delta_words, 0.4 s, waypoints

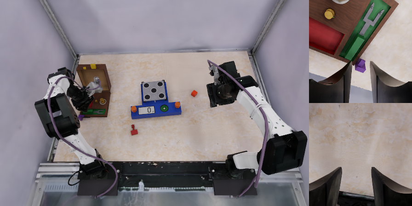R 256 798 442, -8 92 39, 98 0 21, 46. L -400 885 479, 27 96 8, 51 -8 -85, 29. Camera 967, -4 87 49, 100 4 0

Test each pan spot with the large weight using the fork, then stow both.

R right 0 open 1 L right 5 down 10 away 9 tipaway 8 cw 32 tipright 8 close 1
